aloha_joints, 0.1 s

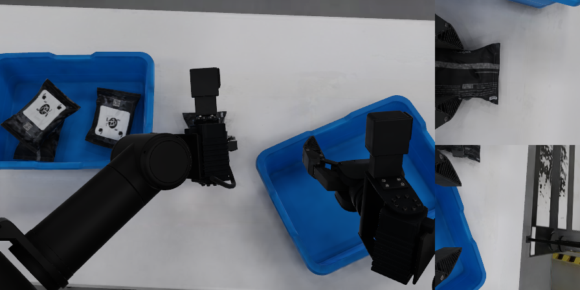R joints 0 -49 23 -129 -70 38 -46, 457 -193 184, 77 10 -63, 13 -99 -1, 83. L joints -34 6 -48 -65 77 35 61, 513 26 11, 44 6 -90, 12 -99 0, 62. Camera 134 -16 908, 39 2 -92, 5 -100 0
[-0.589, 0.098, -0.829, -1.137, 1.352, 0.609, 1.062, 0.58, 0.007, -0.852, 0.405, -2.255, -1.218, 0.657, -0.807, 0.79]

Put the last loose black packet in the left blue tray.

[-0.612, 0.111, -0.874, -1.134, 1.397, 0.584, 1.069, 0.20, 0.007, -0.852, 0.405, -2.255, -1.218, 0.657, -0.807, 0.79]
